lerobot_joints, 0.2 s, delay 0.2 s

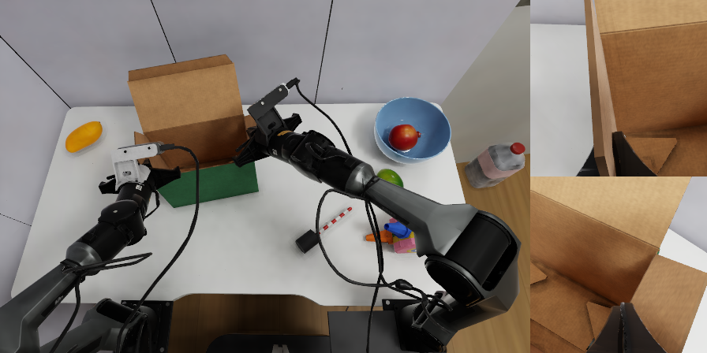R joints 45 102 -79 -15 21 17, 378 46 249, 59 50 -63, 63 -78 -2, 0. L joints -20 70 -31 78 26 -96, 328 291 205, 79 17 -60, 21 -98 0, 3. Camera 1 -3 862, 41 3 -91, 0 -100 -4
{"right_j1.pos": 45.2, "right_j2.pos": 102.2, "right_j3.pos": -79.4, "right_j4.pos": -14.7, "right_j5.pos": 21.3, "right_j6.pos": 17.2, "right_grip.pos": 0, "left_j1.pos": -20.1, "left_j2.pos": 69.6, "left_j3.pos": -30.8, "left_j4.pos": 77.9, "left_j5.pos": 26.1, "left_j6.pos": -96.2, "left_grip.pos": 3}

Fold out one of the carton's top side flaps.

{"right_j1.pos": 41.8, "right_j2.pos": 98.8, "right_j3.pos": -72.9, "right_j4.pos": -7.8, "right_j5.pos": 16.0, "right_j6.pos": 8.3, "right_grip.pos": 0, "left_j1.pos": -20.0, "left_j2.pos": 69.4, "left_j3.pos": -30.8, "left_j4.pos": 77.8, "left_j5.pos": 26.6, "left_j6.pos": -96.8, "left_grip.pos": 0}
